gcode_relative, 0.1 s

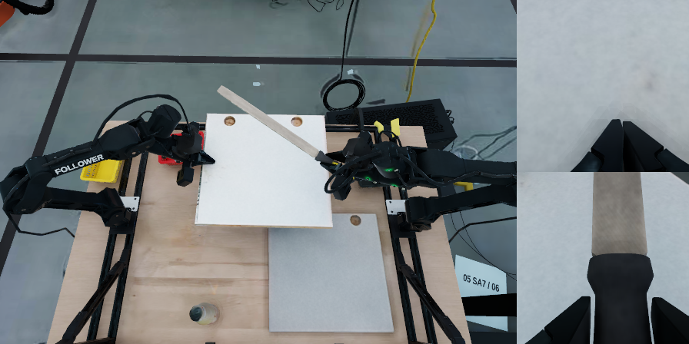R 84 -158 306, 43 75 -50, 87 -50 -1, 26. L 119 157 218, 1 -77 -64, -100 -1 0, 0. Camera -274 12 1025, 41 1 -91, 2 -100 0

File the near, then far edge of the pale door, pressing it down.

T1 G91 G1 X4.0 Y15.6 Z-1.1 A0.2 B0.4 C-3.4 S0.0
